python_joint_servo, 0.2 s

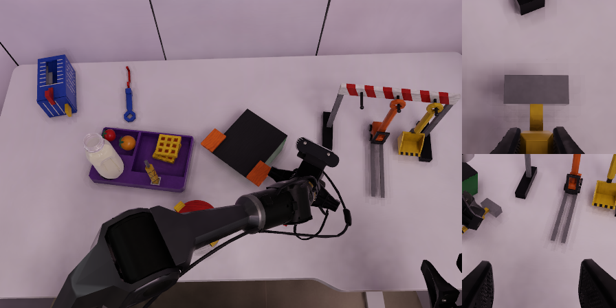R joints 3 -1 -29 4 65 -4, 97 -284 259, 86 13 -50, 13 -99 -3, 46. L joints -62 128 -91 36 33 -57, 307 -136 67, 47 -29 -83, -53 -84 -1, 16. Camera -6 7 850, 44 2 -90, -1 -100 -3
right.servo_j([0.044, -0.014, -0.508, 0.063, 1.131, -0.074])
right.gripper.move(0.046)
left.servo_j([-1.080, 2.233, -1.594, 0.630, 0.576, -1.003])
left.gripper.move(0.016)

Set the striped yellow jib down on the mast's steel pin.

left.servo_j([-1.006, 2.105, -1.563, 0.512, 0.697, -0.770])
left.gripper.move(0.000)
